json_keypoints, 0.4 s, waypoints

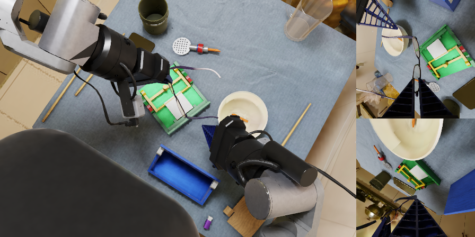R 293 -58 149, 27 56 -79, -84 -26 -47, 0. L 332 72 195, 22 -51 -83, -41 72 -55, 10. Camera 167 -56 904, 14 9 -99, 52 -85 0
{"right": {"points": [261.1, -124.5, 243.1, 301.8, -55.1, 153.5, 285.0, -60.4, 144.0]}, "left": {"points": [305.9, 133.8, 294.9, 325.8, 83.0, 187.0, 337.9, 61.4, 203.5]}}

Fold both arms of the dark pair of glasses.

{"right": {"points": [268.5, -115.5, 229.0, 305.7, -44.4, 139.2, 288.6, -49.7, 130.2]}, "left": {"points": [306.1, 133.4, 294.9, 327.9, 79.2, 189.6, 336.1, 64.6, 200.7]}}
